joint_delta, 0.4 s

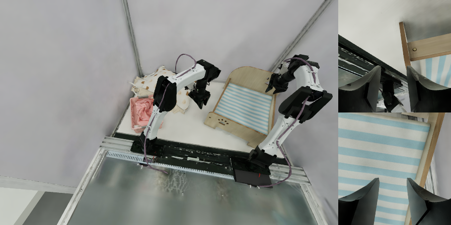R joints -19 124 128 -63 -2 -6, 476 -472 200, 49 -14 -86, -24 -97 2, 41. L joints -43 119 121 -89 1 -95, 272 -1 191, 2 -6 -100, 79 -61 5, 39. Camera -241 126 734, 61 10 -79, 16 -99 0

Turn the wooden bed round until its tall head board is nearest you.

R423583567499500526499 L431646691456556353501
